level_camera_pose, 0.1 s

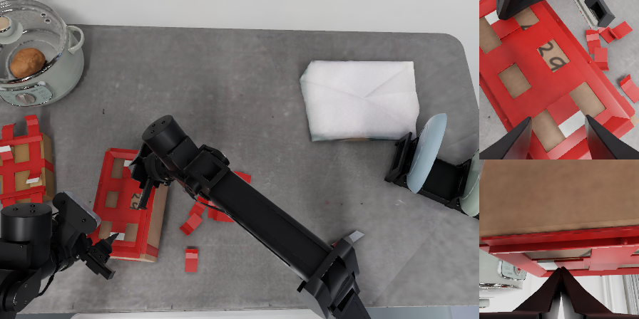R -185 719 222, -71 69 16, -23 -2 -97, 0. L -219 694 89, 34 84 42, 78 0 -63, 43. Camera 880, 5 95 32, 100 -5 0
R454680305429569516477498403000 L445673272534584542578500437043

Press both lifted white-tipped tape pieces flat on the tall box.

R456674305430569516477499403000 L442674273539584538568501427082
